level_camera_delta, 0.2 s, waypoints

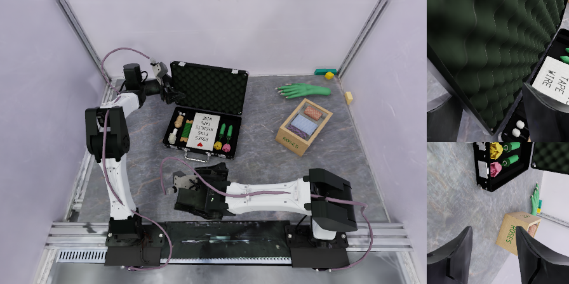R -2 722 297, -6 57 82, 13 -81 57, 49. L -159 725 671, 93 14 35, 35 1 -94, 65. Camera 859, -2 87 50, 100 3 0

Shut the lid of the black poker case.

R500500500500500500501 L498473462533517509495
